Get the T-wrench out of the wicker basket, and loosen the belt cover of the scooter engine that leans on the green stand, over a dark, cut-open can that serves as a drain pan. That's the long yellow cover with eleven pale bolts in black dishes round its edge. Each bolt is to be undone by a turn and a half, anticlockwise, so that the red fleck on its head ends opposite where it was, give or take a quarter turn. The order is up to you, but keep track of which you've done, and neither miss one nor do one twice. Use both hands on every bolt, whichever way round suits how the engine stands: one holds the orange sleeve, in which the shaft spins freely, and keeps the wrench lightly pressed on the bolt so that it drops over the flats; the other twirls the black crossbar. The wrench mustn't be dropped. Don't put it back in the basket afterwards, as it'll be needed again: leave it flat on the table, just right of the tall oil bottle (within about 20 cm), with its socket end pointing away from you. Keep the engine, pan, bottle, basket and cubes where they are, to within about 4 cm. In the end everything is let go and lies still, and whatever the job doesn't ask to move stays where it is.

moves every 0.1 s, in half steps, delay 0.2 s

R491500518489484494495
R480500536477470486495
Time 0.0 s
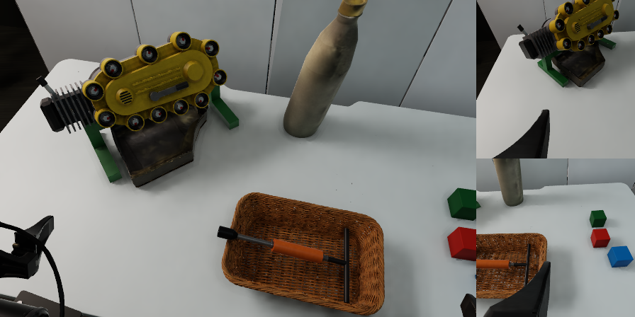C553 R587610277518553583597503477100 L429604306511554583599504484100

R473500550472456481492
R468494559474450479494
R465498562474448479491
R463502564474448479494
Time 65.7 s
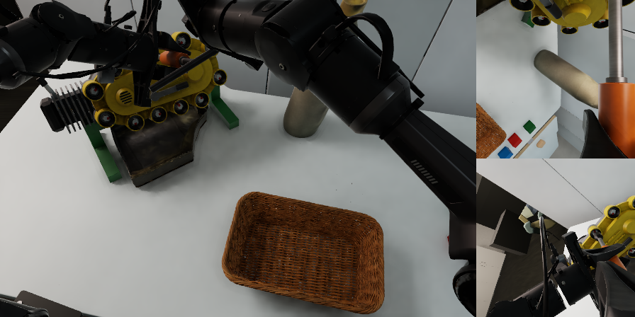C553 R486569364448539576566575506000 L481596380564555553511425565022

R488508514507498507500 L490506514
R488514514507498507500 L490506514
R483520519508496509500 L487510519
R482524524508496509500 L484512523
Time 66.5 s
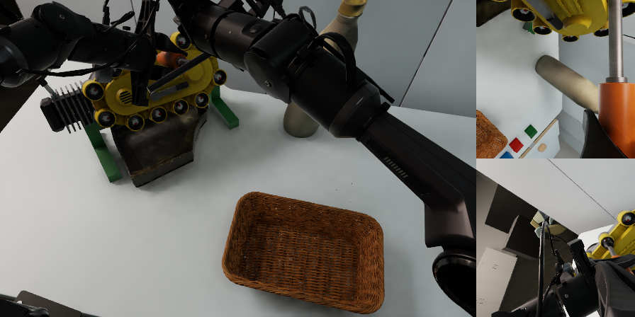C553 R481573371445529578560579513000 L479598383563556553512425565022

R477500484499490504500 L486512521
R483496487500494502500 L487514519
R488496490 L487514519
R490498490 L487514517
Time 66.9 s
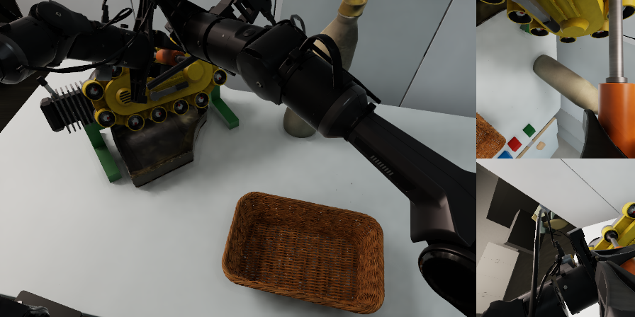C553 R478575371441530575559580514000 L478598384565555553511425565022

R490498490 L485514517
R490498490 L485514517
R492498491 L485514517
R495498495 L485512517
L485512515501494504490
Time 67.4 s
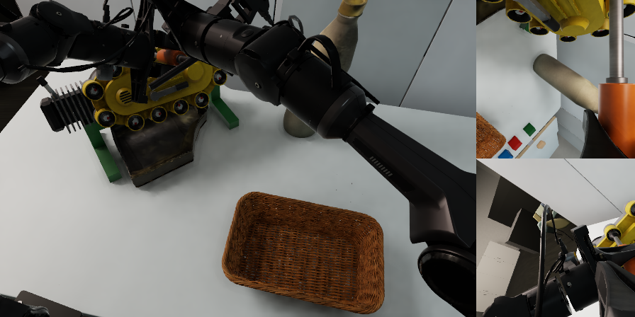C553 R477575370441530575559580515000 L479598384565555552511425565022

L485512515501494504490
L485512515501494504490
L485512515501494504490
L485512515501494504490
L485512515501494504490
L485512515502494502490
L485512515503494504490
L485512515501494504490
L482512514501494504490
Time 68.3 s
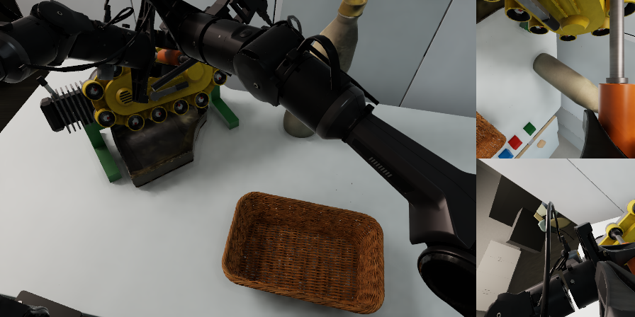C553 R476575369440530574558580515000 L479598384566554552512425565022

L482512514501494504490
R479516477494490499500 L490508510501494504490
R459532453487478498500 L495506505501494504490
R460556436478476492500 L493506505501494504490
R471574430473478487500 L493506505501494504490
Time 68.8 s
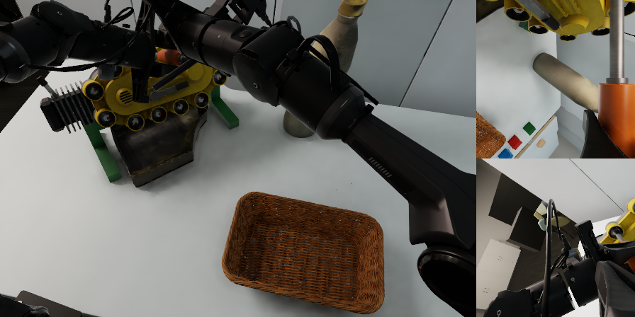C553 R475576368438531573558580516000 L479598385566554552511425565022

R499584441472488483500 L491506506
R521586451472494481500 L491506506
R560586474473508475500 L491506506
R590586491474520470500 L492502501
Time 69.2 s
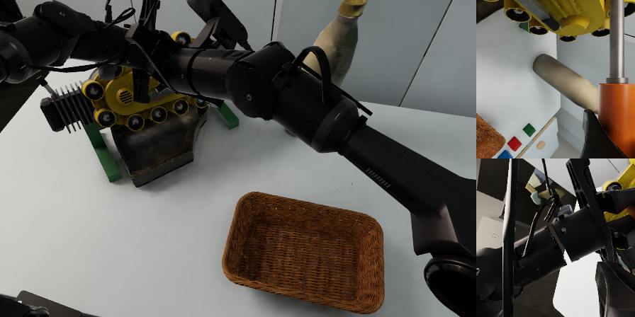C553 R471587357434545560562578511000 L479599385565555553511425565022

R622556534488538470500 L492502501
R648536574502550469500 L494500501500498498490
R630478608525550483500 L494500501
R605424623542544496500 L494500499
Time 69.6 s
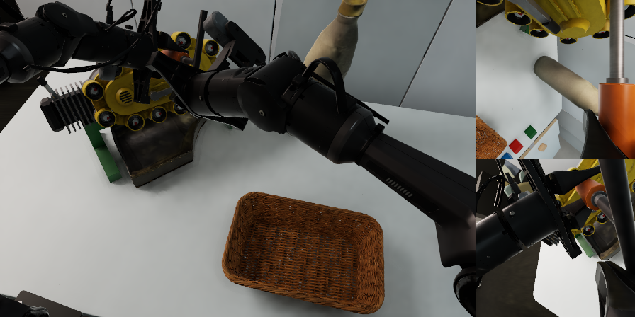C553 R482596355445558560572570498000 L479599385564555553512424564022

R529382598548520517500 L494500499
R467356573549500533500 L494502499500504500490
R405384516534474538500 L495504497
R369420466516456534500 L498504498
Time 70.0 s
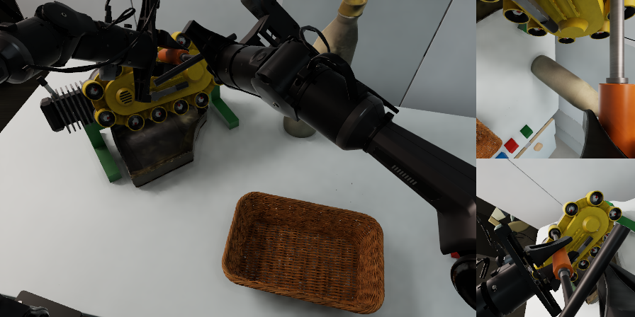C553 R493588370460548578572569495000 L479599386565554554510425565022

R373490418494450520500 L502506500500504500490
R387548387476450504500 L504506501
R456606396463470485500 L505504503
R515642416454490470500 L505500505497500494490
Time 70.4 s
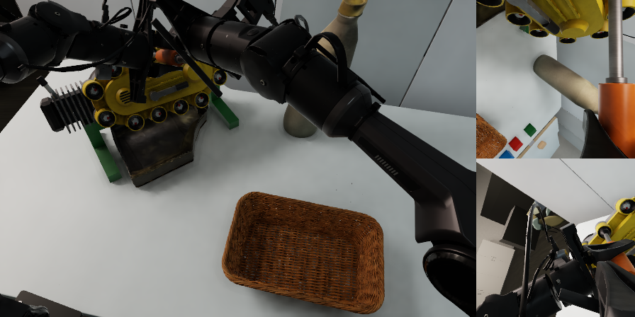C553 R477578368440535572561579513000 L478599385566555552513424564022

R584636468460516463500 L505498507497500493490
R629616516474538458500 L505498507496498491490
R637548568500548467500 L506496509496496491490
R638494608520552478500 L503494507496496491490
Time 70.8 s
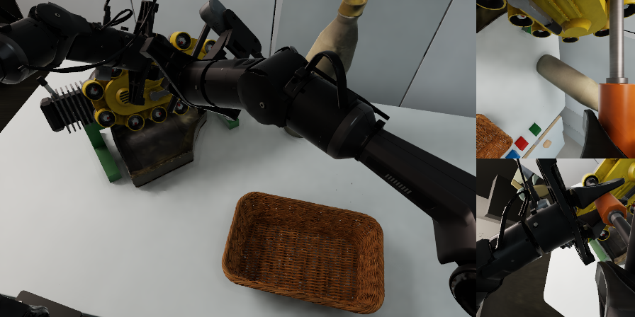C553 R476590355438551559566575505000 L478600384566556551516424563022

R587430616536538499500 L501496506497498494490
R533382610548524517500
R524416561533512512500 L505496493
R535470514512508500500 L511492484
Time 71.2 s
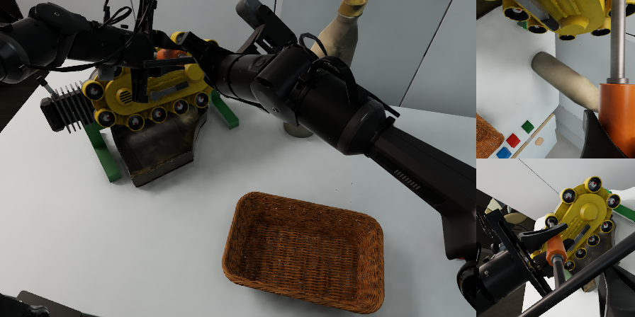C553 R493591367460552575574567493000 L479599385568553551510424565022

R548488473499504494500 L524480463
R552478452497504496500 L536464444
R567444414491500496500 L539456436
R577420380485496495500 L542452429499502494490
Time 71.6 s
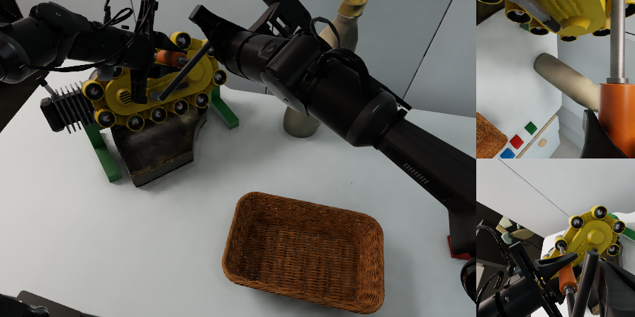C553 R497584370462545581572569496000 L479599384566555552513424564022

R502424384488488500500 L506464424500504490490
R421440405493482507500 L472476418504504489490
R361464433499488506500 L447484414506506487490
R343480446500498502500 L440486418505506485490
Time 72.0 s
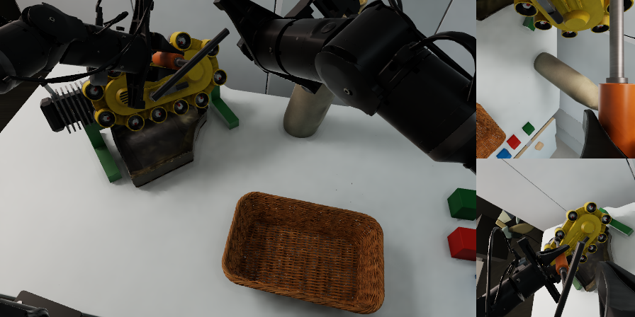C553 R505572355461549578573568494000 L478595379563555555509424565022

R361494486509486515500 L462492450506510487490
R384500520518468531500 L486500480504514489490
R433498533518472529500 L514494489502516489490
R468496526512484518500 L530490486500516490490
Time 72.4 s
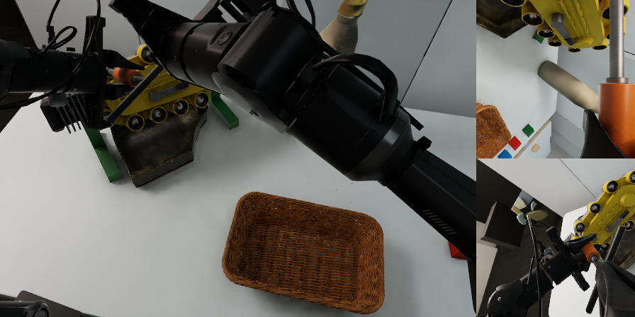C553 R477566344448544573568573504000 L461597371562551560504422563022

R492502514505496505500 L532490486499512492490
R499502506 L530490486499510492490
R501506508 L530490486499510492490
R501506506 L530490486499510492490
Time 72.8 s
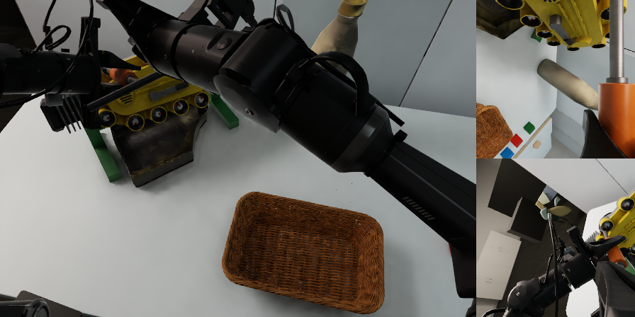C553 R471566348437534570559579514000 L461597371564550559504422562022

R501506506 L530492486499510494490
R501504504 L524492489499508496490
R501502504 L519492490499508496490
L513492492502506498490
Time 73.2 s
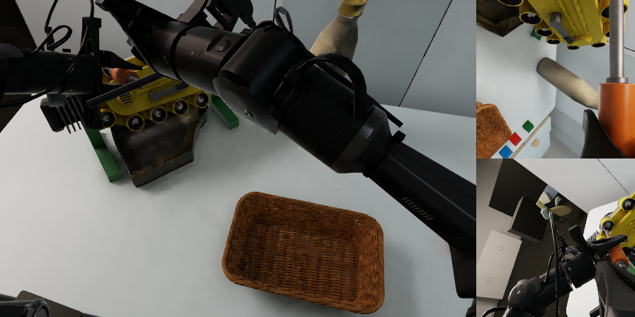C553 R471566348437534570559579515000 L462597371565549558504422562022

L507492495
L504494499
L502494500
L500496500
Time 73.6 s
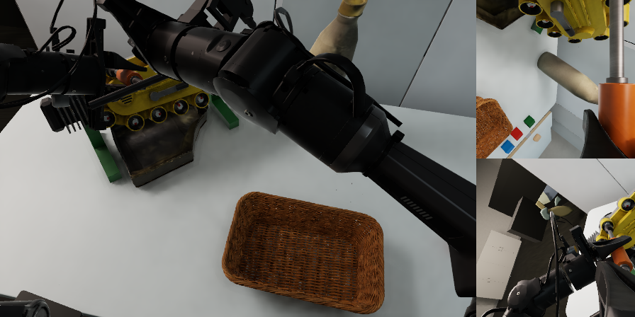C553 R471567348437534570559579515000 L464597370567549556504422563022

L498496500
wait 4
R494506509 L497500505500498500490
R487512519502500502500 L494502509500496502490
R484516525503502504500 L492504512
R482514526505500505500 L492508512
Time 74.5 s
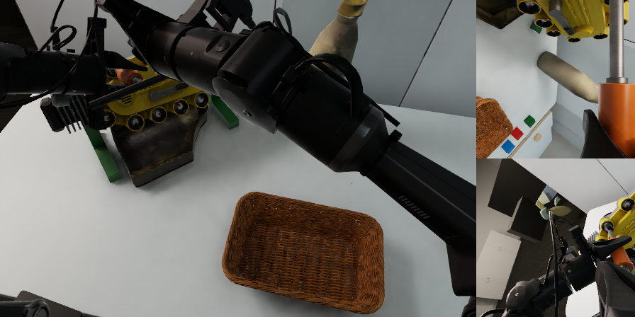C553 R470567349437534570559579515000 L464596369567548556505422562022

R486508523505502505500 L494510509
R488504521505502505500 L495510507
R490504520503504504500 L495510507
R492504520502506500500 L495510507
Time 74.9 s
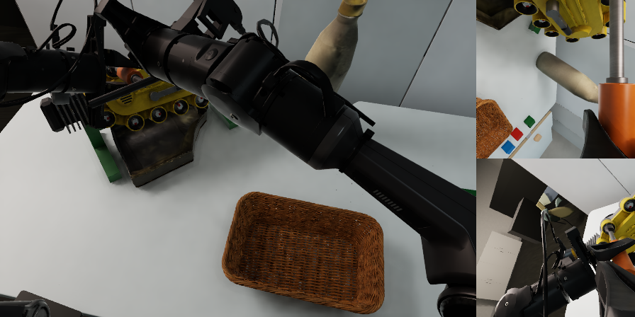C553 R468571353437533570559580516000 L464596370567548556505421561022

R488506525503502504500 L490514514
R487512529505498507500 L489516518
R478514523505494507500 L486516521
R468512512503492506500 L486516521
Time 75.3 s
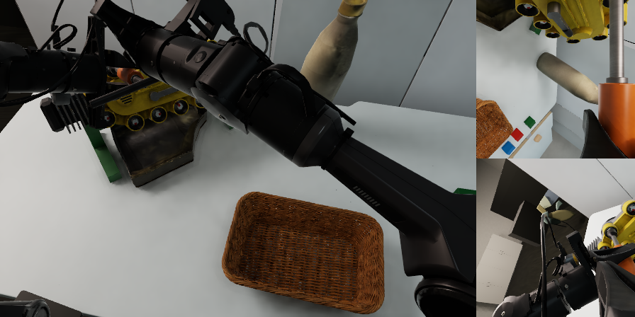C553 R465573357438531572558580516000 L464597371567548556505422562022

R465512496499490504500 L484516523
R465504486497488505500 L484516523
R477496484499492504500 L487514519
R485490486501494504500 L487514517
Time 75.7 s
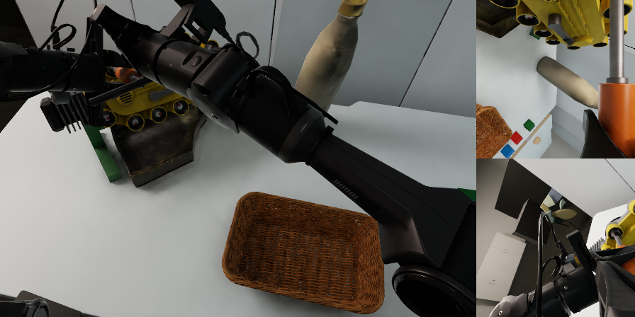C553 R462577360435529570556581519000 L462599373567548556504422562022

R490490490 L485514517
R492490489 L485514515
R492492491 L485514515
R492492491 L485514515501496504490
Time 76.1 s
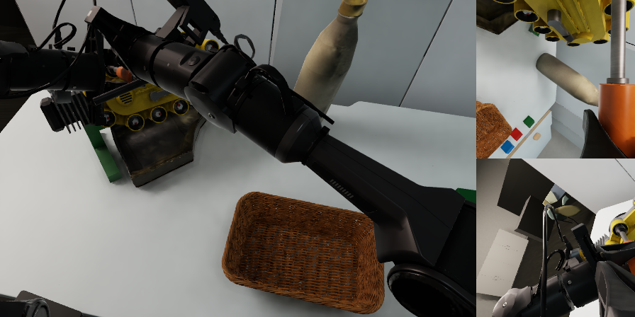C553 R460577359433528569555581520000 L462598374569547555504422562022

R494492491 L485514515501496504490
R497494494 L485512515501494504490
R497496496 L483512515501494504490
L483512515501494504490
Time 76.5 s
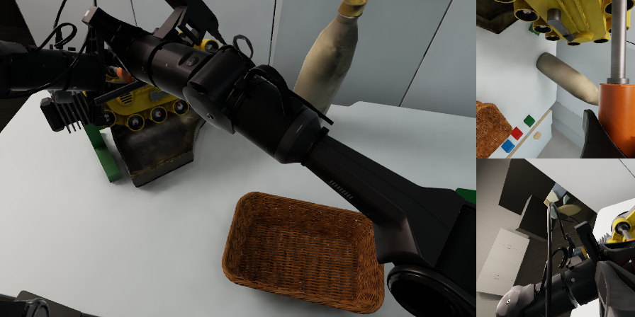C553 R459576359432528568554582520000 L463599374569547554505422562022

L483512515501494504490
L483512515501494504490
L483512515501494504490
R478522470491488496500 L488510510501494504490
R454548438482476493500 L493506505501494504490
R464584419472474483500 L493508505501494504490
R486616417465480474500 L491508508501494504490
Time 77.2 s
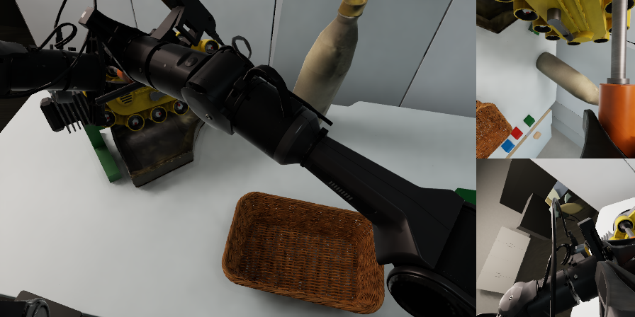C553 R457577356430529566553582521000 L463599374570547554504422562022

R526618444466494470500 L491508506501494504490
R555604467470504471500 L491508506501494504490
R587580500478520472500 L492504501
R613570526482532471500 L492502501
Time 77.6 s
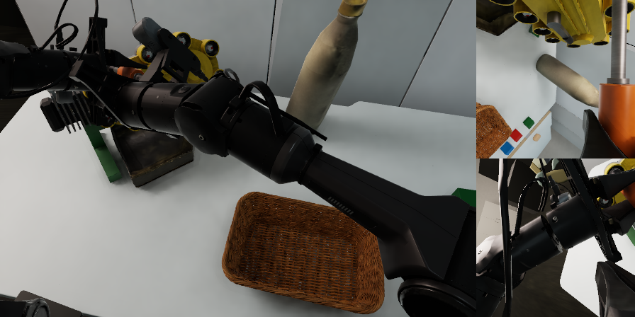C553 R456591344428546552560579513000 L463599374569548555504422562022

R629536569499544474500 L492502501
R640500606516552477500 L492502501
R598438620534544496500 L492502500
R553390618545532514500 L492502500
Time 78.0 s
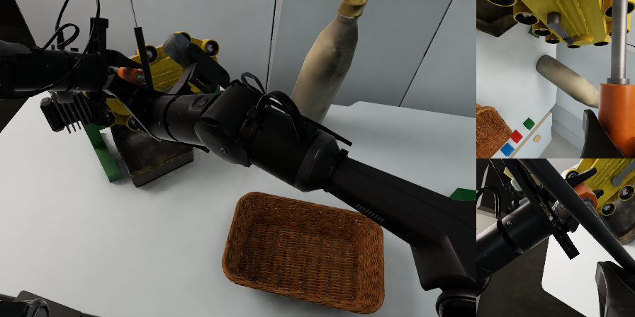C553 R468597345441556559569572501000 L463599375568548555504422562022

R478374575542506529500 L494504499
R419374536536482538500 L494506499
R383432471515462528500 L498508498
R363484420497448519500 L502508498501504504490
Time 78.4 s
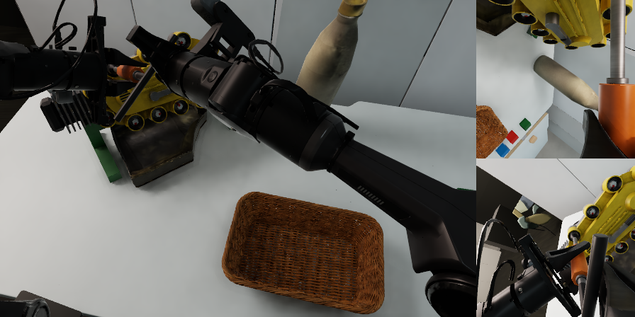C553 R473584361448539576565575506000 L462598375568547557501422562022

R400562393475454499500 L502508500
R442620387462462481500 L502504502
R520648423457490465500 L503502504
R582656458457512457500 L503500506
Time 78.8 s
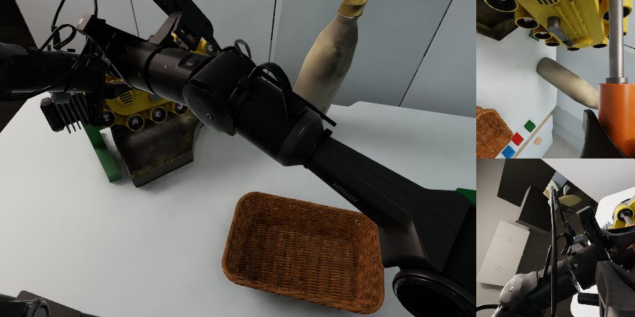C553 R457579352428533561554582519000 L461599374567548556506421561022

R626610521476536460500 L503498506495498497490
R649562570495550464500 L503498506495498495490
R624490605519550480500 L501496506497498494490
R597434626536546497500 L499498504
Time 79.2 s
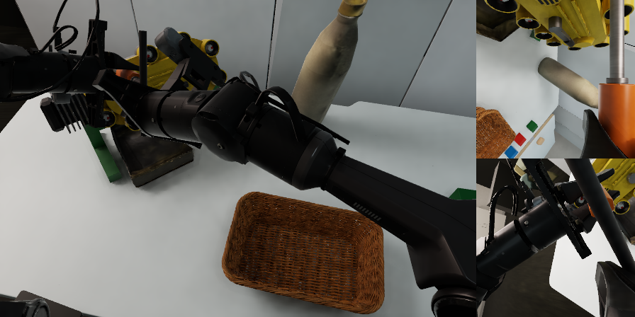C553 R463594343434551554565576506000 L462600374567549556507421561022

R525394601540522517500
R463370574541500533500
R480416536526498520500 L504498491
R522470510511506502500 L511494482
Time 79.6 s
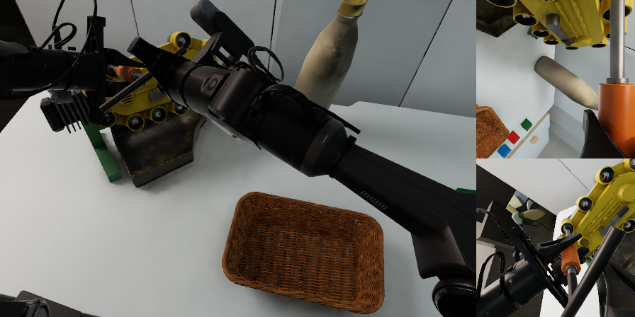C553 R475587359449543574567574503000 L462599375568547556503422562022

R547486477501508494500 L524480463
R555476455497506494500 L534466445
R569448412490504488500 L537458436
R581428379481504483500 L539458436
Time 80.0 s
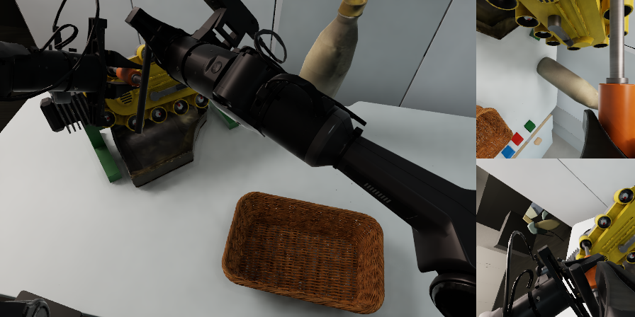C553 R476578361448535578563577508000 L462599373566549557505421562022

R552474388478504480500 L518482432501504494490
R516526412478504482500 L495504428501504494490
R483572440485510483500 L476522427500504492490
R473594452488518480500 L469524431502506489490
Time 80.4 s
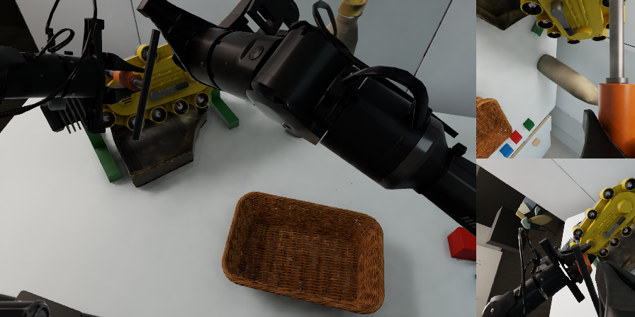C553 R484567343450543575568574502000 L463596366564549559504422562022

R476594490495518483500 L478518461504508489490
R480590524497514486500 L492514489504510491490
R492564532498508490500 L508500500504510491490
R501538524499506494500 L519494494502510489490
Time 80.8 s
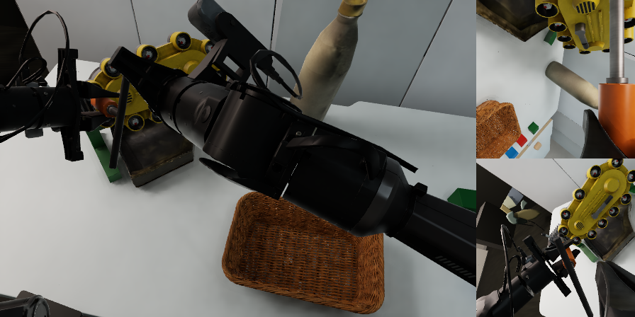C553 R479577335456550574572569496000 L454602359562549561501422562022

R507518517 L526488487500512490490
R510510512 L526490485498510490490
R510510512 L526490487499510492490
R510512510 L526488487499508492490
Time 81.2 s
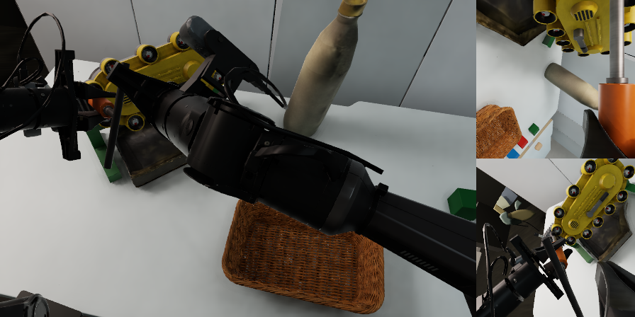C553 R477584337459552575574567493000 L452603361563548561502420560022

R508510509 L522488488500508492490
R505510505 L519490490501506494490
R503506504 L515492493501504496490
R502504502 L507496495
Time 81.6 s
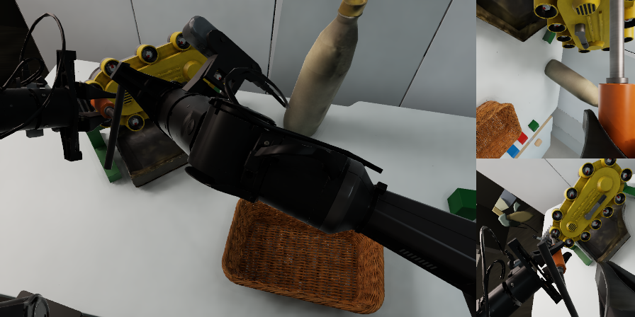C553 R478584338461552576574566493000 L453603360565547560501421561022

L503498495
hold
hold
hold
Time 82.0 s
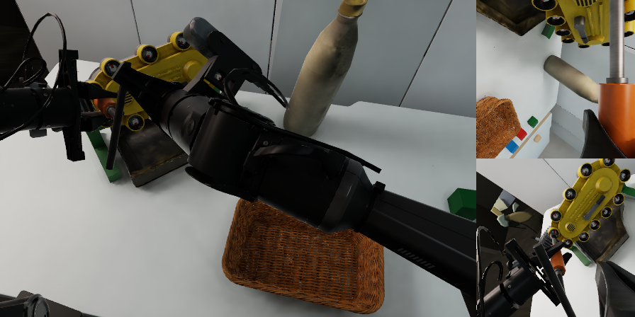C553 R479585339461553576575566492000 L455602360566546559501421561022

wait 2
R492510512499494504500 L499504506
R484520521499490506500 L498508511500502498490
R477524527500486508500 L496508513
R472522524498486509500 L494510513
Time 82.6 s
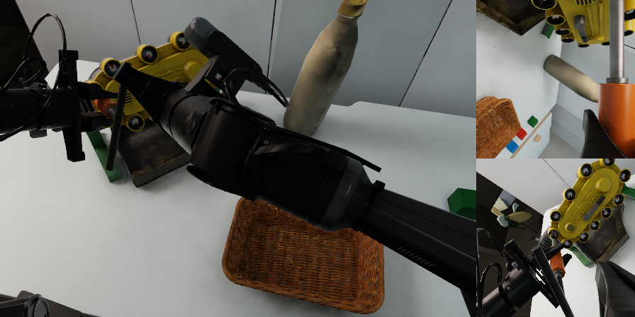C553 R479586340460552575574567493000 L455602359566545559501420560022

R473516517500488508500 L494506511
R476512515499490506500 L494504509
R478508512501492508500 L495502507
R480508512501492508500 L495500507
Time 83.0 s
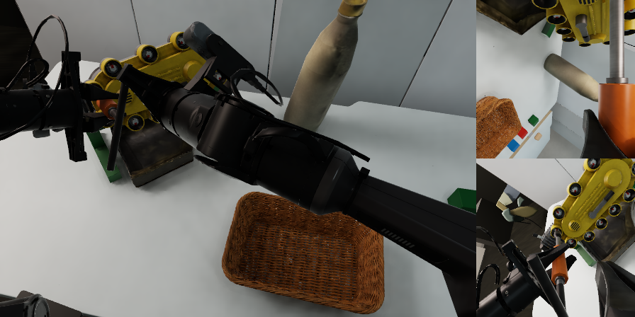C553 R476590344455551573573569496000 L455603360568545558501420561022

R477510519501492508500 L490504512
R476514523501492506500 L487508519
R467498529506494509500 L484510523
R461474532511494514500 L484510525
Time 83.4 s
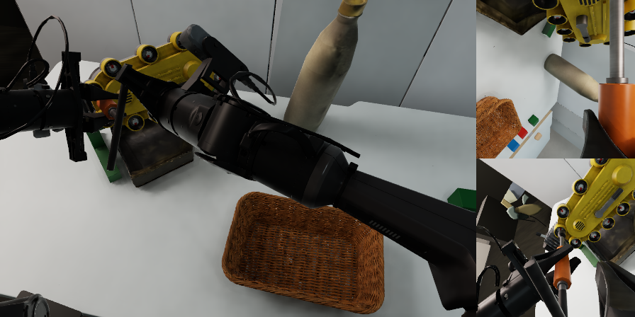C553 R473593348451550572571570499000 L455604361568545558501421561022

R456452525514492518500 L483512528
R456440516516490519500 L481516528
R469452508513492514500 L486514521
R482468501508496509500 L490510514
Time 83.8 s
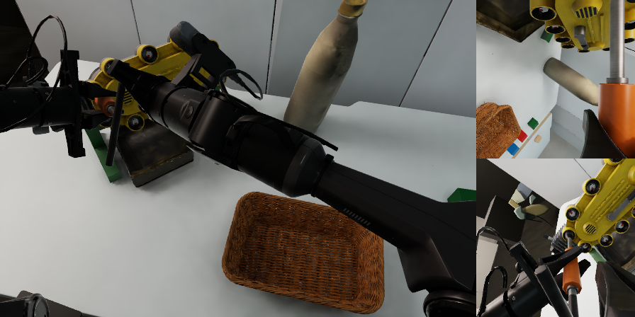C553 R468592352447545572567574504000 L453605364568545558501420560022

R492480500505498503500 L490510512
R494484501 L488510512
R496486501 L488510512
R498486500 L488510512
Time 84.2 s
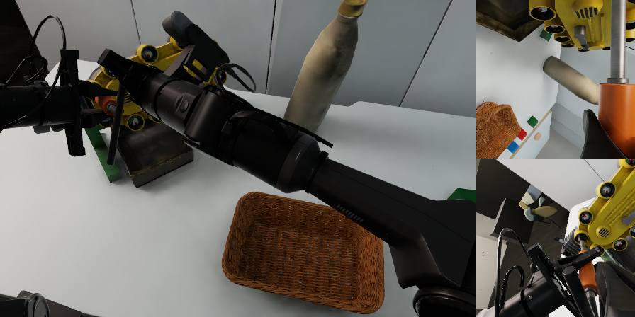C553 R465589354444540572565576507000 L453606364569544557501420560022

R498490498 L488510512
R498492498 L488510512
R500494500 L490508510
R500496500 L490508510
